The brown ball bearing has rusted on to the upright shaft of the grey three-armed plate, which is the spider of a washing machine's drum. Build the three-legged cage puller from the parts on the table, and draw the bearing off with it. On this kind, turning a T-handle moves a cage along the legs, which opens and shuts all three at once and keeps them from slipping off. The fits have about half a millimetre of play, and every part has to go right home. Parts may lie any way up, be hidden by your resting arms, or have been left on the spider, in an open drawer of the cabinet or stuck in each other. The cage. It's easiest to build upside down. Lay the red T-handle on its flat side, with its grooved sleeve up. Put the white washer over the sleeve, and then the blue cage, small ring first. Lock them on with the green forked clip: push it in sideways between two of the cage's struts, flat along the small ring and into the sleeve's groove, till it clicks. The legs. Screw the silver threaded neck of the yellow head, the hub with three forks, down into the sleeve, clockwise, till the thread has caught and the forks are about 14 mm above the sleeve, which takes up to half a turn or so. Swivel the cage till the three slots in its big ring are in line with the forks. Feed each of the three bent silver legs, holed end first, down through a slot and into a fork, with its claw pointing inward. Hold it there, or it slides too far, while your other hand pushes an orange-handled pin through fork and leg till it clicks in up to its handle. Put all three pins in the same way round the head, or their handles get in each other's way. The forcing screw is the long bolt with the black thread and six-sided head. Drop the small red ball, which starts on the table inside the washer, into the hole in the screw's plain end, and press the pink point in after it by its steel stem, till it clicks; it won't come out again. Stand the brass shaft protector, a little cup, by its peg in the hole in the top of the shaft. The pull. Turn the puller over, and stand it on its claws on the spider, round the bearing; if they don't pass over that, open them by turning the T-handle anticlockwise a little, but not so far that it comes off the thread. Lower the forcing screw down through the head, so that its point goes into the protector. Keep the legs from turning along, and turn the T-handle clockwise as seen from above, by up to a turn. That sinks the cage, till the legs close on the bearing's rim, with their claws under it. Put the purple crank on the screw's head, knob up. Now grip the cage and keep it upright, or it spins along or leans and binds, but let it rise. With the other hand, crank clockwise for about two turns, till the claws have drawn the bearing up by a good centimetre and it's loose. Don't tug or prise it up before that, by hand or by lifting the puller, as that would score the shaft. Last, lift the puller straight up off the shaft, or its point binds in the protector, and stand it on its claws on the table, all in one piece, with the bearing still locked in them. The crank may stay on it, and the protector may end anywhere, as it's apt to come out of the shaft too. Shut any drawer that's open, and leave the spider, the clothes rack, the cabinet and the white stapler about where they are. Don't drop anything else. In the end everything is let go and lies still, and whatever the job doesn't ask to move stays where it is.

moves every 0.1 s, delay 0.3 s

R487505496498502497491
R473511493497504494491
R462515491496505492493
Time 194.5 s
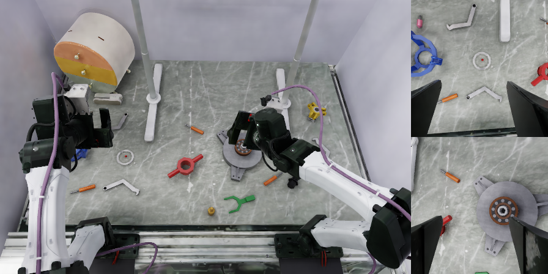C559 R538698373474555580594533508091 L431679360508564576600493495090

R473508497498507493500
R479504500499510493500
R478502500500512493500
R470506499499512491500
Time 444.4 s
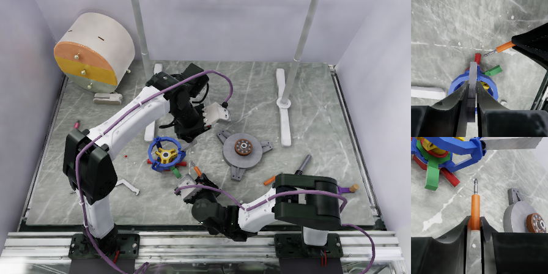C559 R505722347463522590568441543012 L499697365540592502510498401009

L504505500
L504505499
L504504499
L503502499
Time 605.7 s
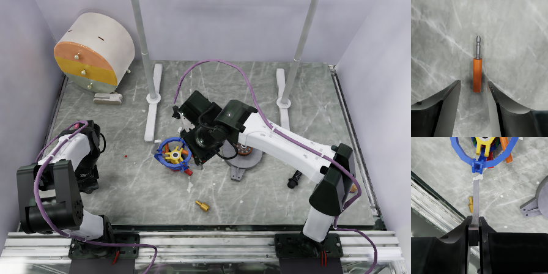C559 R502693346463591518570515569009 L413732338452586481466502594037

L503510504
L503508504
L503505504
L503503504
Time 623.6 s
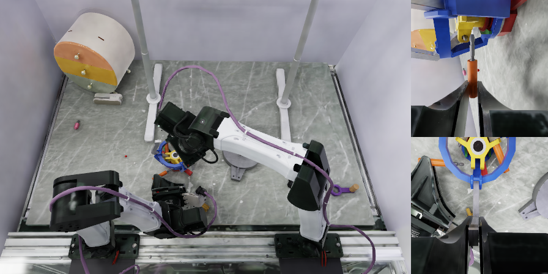C559 R496699348477593529578499563009 L473723346494529596516595473011

R502494496
R502495496
R501497497
R500498499
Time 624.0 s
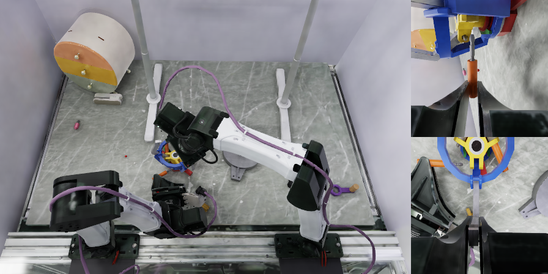C559 R496699348478593530579498561009 L473723346494529596516595473011

hold
R499499501
hold
hold
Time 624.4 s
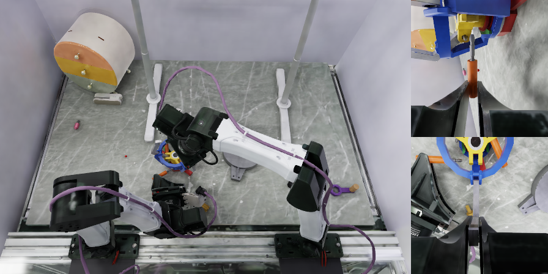C559 R497698347480593531579497561009 L473723346494529596516595473011

hold
R499502501
R499503502498500500491
R499503503
R498504503497501501491
R497503503497500502491
R497501504497499503491
R497503504497499503491
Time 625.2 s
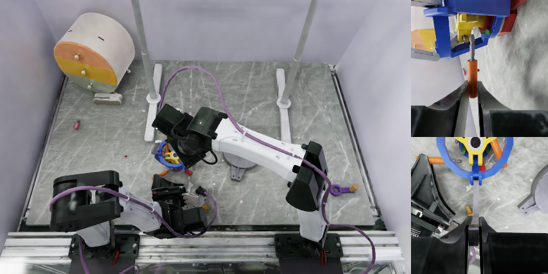C559 R497699347481593531580496561009 L473723346494529596516595473011

R497504505497498503491
R496506506497498503491
R495508506497498502491
R494510507498498502491
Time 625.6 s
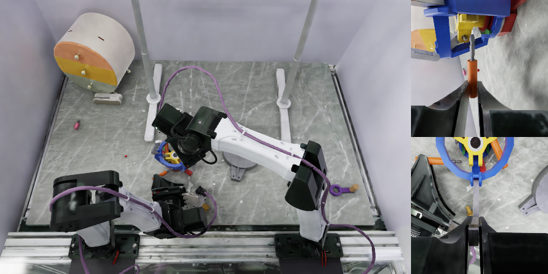C559 R496699347480593530580498560009 L473723346494529596516595473011

R494511506498498501491
R496509505498498501491
R496508505498498501491
R497508505498499502491
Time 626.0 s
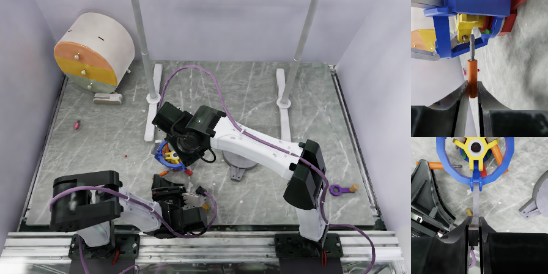C559 R495700349479593530580498560009 L473723346494529596516595473011

R497506504497499502491
R498505503497499501491
R499505502497499501491
R499503502
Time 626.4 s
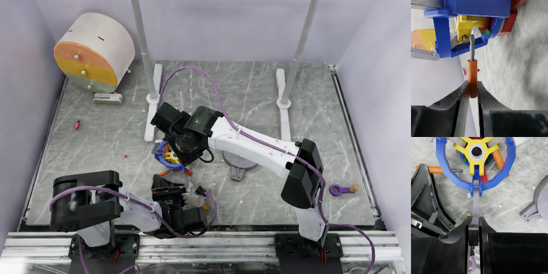C559 R494702350479593530580498561009 L473723346494529596516595473011

R500502501
R500502501498498501491
hold
hold
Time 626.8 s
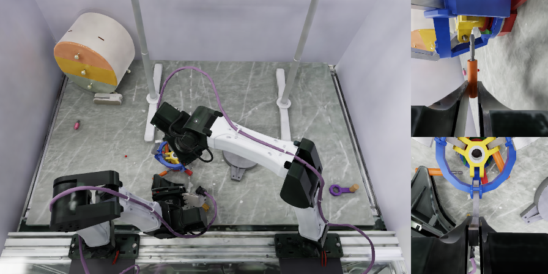C559 R494703350479593529580499560009 L473723346494529596516595473011

hold
hold
hold
hold
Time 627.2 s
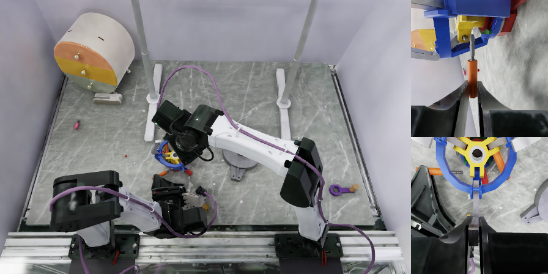C559 R494703350478594528579500561009 L473723346494529596516595473011

R499502500501501499491
R499502500501502499491
R499502500501503498491
R499501500502504497491
R499500500502503497491
R501497500502503498491
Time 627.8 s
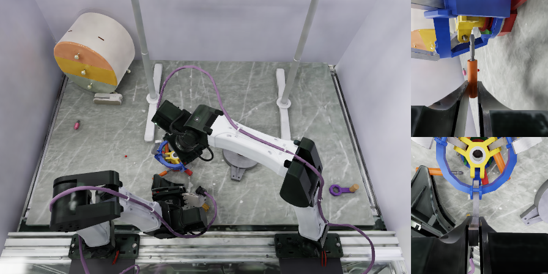C559 R494703351478594528579500562009 L473723346494529596516595473011

R502495499502502498491
R503494498501502498491
R503494498
R503495497
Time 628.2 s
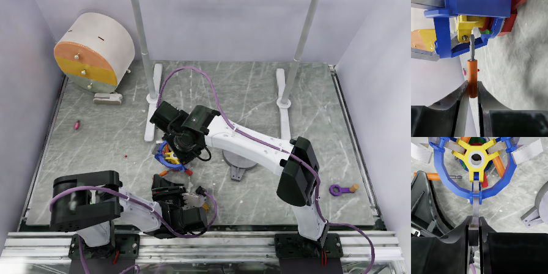C559 R493705352480594528580499560009 L473723346494529596516595473011

R502496498
R501498499
hold
hold
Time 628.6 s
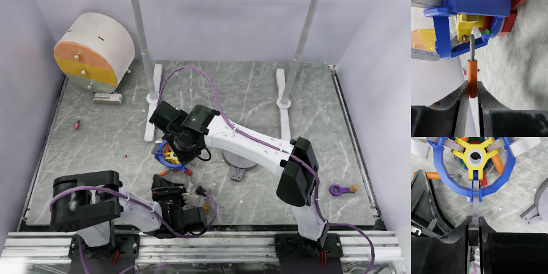C559 R494704351481594529581498559009 L473723346494529596516595473011

hold
hold
R500500501500499501491
hold
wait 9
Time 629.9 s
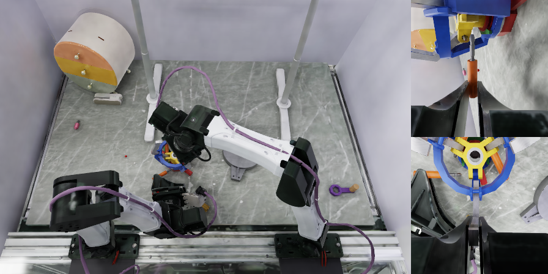C559 R494703351481594530581497559009 L473723346494529596516595473011

R501499498
R501498498
R501498498
R501497498
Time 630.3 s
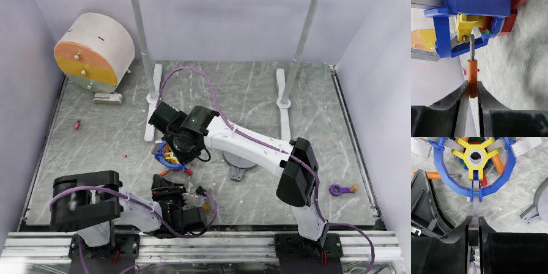C559 R493704351481594530580497560009 L473723346494529596516595473011

R501497498
R501498499
hold
R500500500
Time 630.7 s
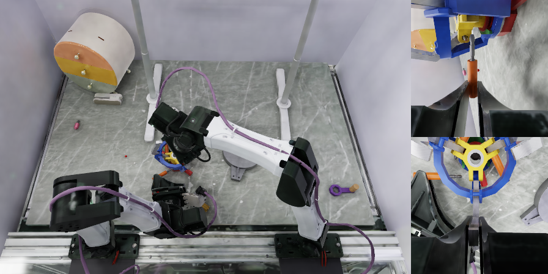C559 R493704351481594530580497560009 L473723346494529596516595473011

hold
hold
R500502501
R499502502
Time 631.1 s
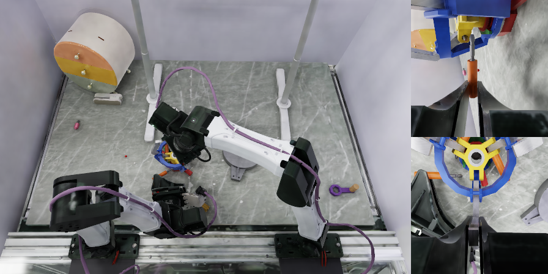C559 R493704351480594530580498560009 L473723346494529596516595473011

R499503503
R499503503
R499503503
R499503503
R499503503
R499503503
R499503503
R499503502
R499502502
R499502502
R499502502
R499502501
R499502501
R499502501
R499502501
R499502501
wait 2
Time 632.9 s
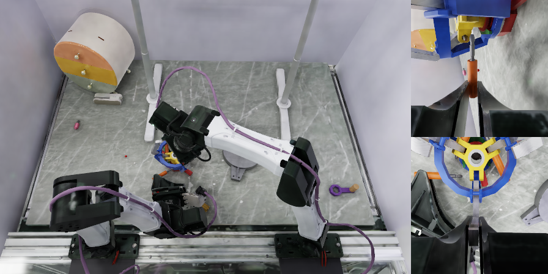C559 R493704351480594529580498560009 L473723346494529596516595473011

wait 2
R500501501 L500499502499499499490
R499502501 L501499505498498498490
R498503502501500501491 L503499505498499498490
R498504503 L504499506
R498504503 L504499503
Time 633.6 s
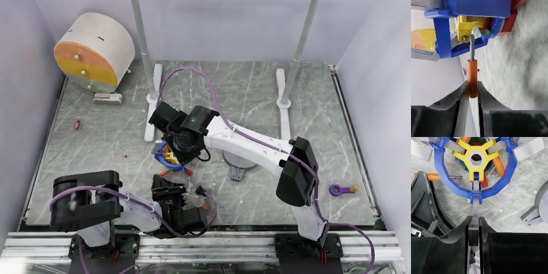C559 R493705352480594529580498560009 L473723346494529596516595472011

R498506503 L503499502
R497507504 L502499502
R497507504501500501491 L502499502
R498506504 L502499502
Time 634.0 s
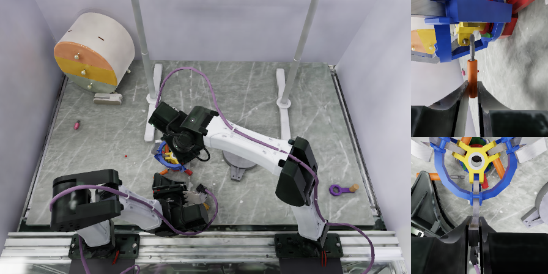C559 R493705352480593529580498560009 L473723347493530595517594472011

R499504503 L501499501
R499504502
R500504501
R500503502 L501498500
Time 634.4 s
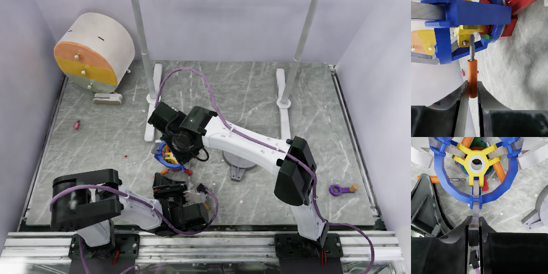C559 R492706352480593530580498560009 L474723347493530595517594471011

R500502501 L501498500
hold
hold
hold
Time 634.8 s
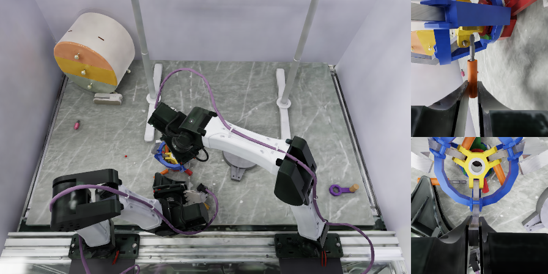C559 R492707353479593530580499560009 L474723347494531595517594471011

R501499499
R501499499
R501498499
R501498499
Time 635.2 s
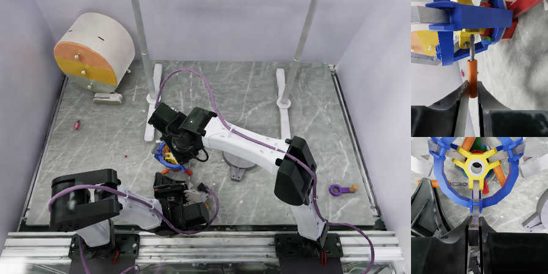C559 R491707353479593530580499560009 L474722347494530595518594471011

R501498499
R502498499
R501498499
R501499499
R501499499
R501499499
R501499499
R501499499
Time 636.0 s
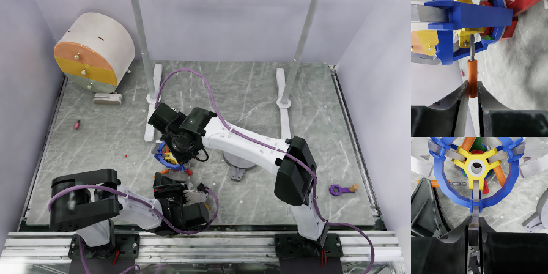C559 R491707353479593530580499560009 L474722347494531595518594471011

R501499499
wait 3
R501498499 L500500501
R502498499 L501500502
R502498499 L502500502
R502498499 L503500503
R502498499 L503500503
R501498499 L503500502
L503500502
L502500502
L502500501
L502501501
hold
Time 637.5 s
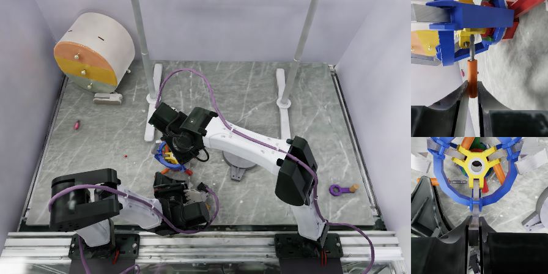C559 R492707353479593530580499560009 L474722348493530595518594471011

hold
hold
hold
hold
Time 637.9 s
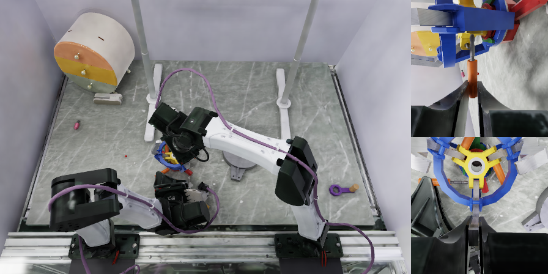C559 R492707353479593530580499560009 L475722348494530595518594471011

hold
hold
hold
hold
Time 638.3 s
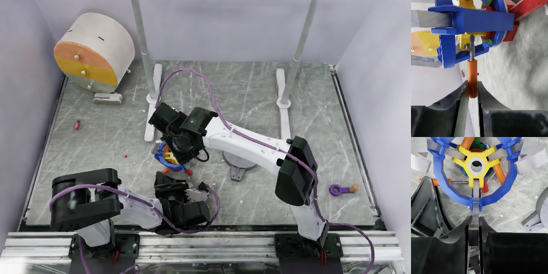C559 R492707353479593530580499560009 L475722348494530595518594471011

hold
L500500501
R499500501 L501500501
R499500501499500500491 L502500502
L503500502
L504499502
R498503501 L504499502
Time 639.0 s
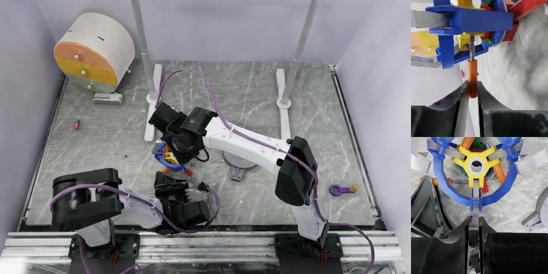C559 R492707353479593530580498560009 L475722348493530595518594471011

R497503502 L504499502
R497503502 L505500503
R497503501 L505500503
R496503501 L505500503
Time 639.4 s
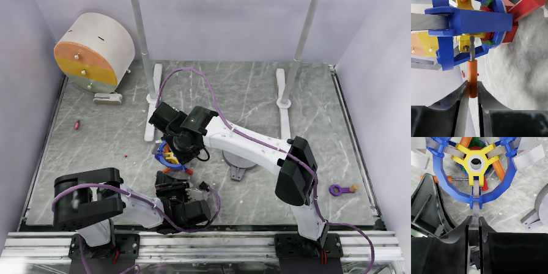C559 R493706353480593530580498560009 L475722348493531595517594471011

R496503500 L505500503
R496503501 L505500503
R497503501 L504500503
R497503501 L504500502
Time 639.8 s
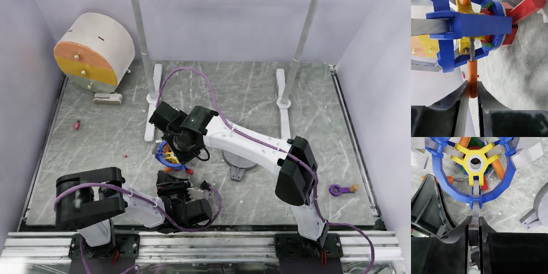C559 R493706353480593530580498560009 L476722349493530595517594471011

R497502500 L504500502
R498501500 L505500503
R498501499 L505500502
R498501499 L504500502
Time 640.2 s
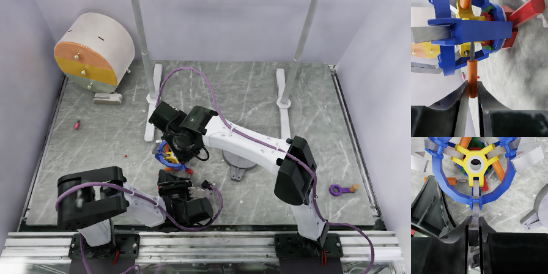C559 R493706353481593530580498560009 L477722350493530595517594471011

R497501498 L504500501
R497501498 L504501501
R497501499 L504501501
R498501499 L504500501
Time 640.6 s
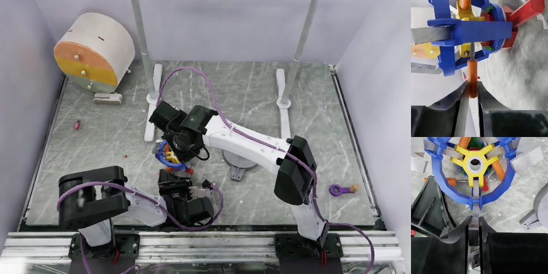C559 R493706354481593530581498559009 L477722350493530595516594471011

R498501500 L504500501
R498501500 L503500500
R498501499 L503500500
R498501499 L503500500
R498501499 L503500500
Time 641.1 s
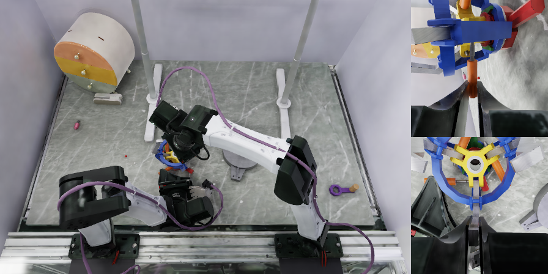C559 R493706354481593530580498559009 L477722350493530595517594472011

L503500500
R498501499 L503500500
R498501499 L503500500
L503500500
L503500500
L503500500
L503500500
L503500500
L503500500
L503500500
L501500499
L499500498500500500490
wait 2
R499501500
R498502501499500499491
R498502501
R498502501 L498500499
R499501501
R501500500498500498491 L498499500
L498499500
L498499500
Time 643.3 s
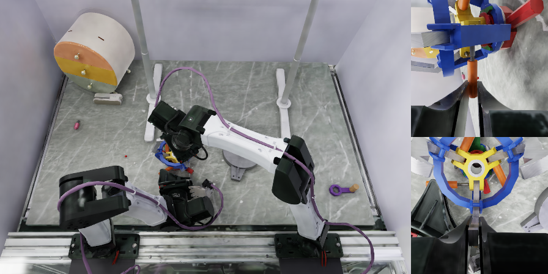C559 R492707354480593530580498559009 L477722350493530595517594471011

L498499500
L498499500
L498499500
L498499500
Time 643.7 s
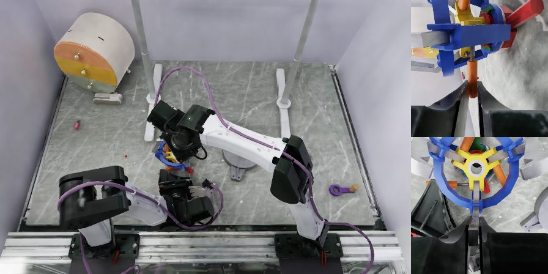C559 R492707354481594529580498560009 L477722350493530595518594471011

L498499500
L498499500
L498499500
L498499500
L498499500
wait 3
R502500500
R502500500
R501499499
R501499499500500500492
L500500500
L501500501
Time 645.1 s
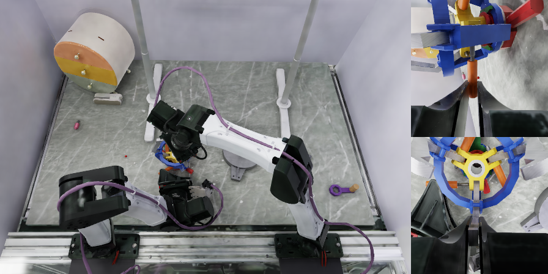C559 R491707354481594529580498560009 L477722350492531595516594471011

L502500502
L503500502
L504500502
L506500503
L507500504
L508500504
L508500504
L508500504501499497490
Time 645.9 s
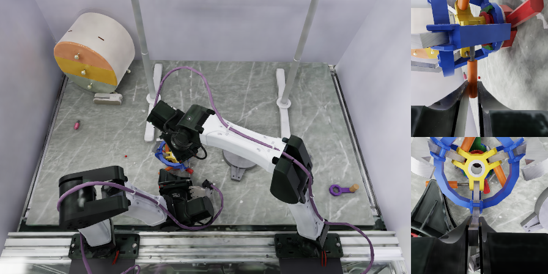C559 R491707354481594529580498560009 L477722350492531595515594471011

L508500504501499496490
L508501504501499496490
L508501504501499496490
L508500504501500496490
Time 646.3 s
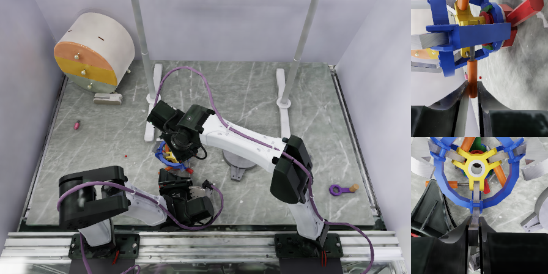C559 R491707354481594529580498560009 L477722350492530595513595471011

R502499498 L507500503500500496490
R502499498 L507500502500500496490
R502500497 L507500501500500496490
R502500497 L507501501500500496490
R502499497 L507501501500500496490
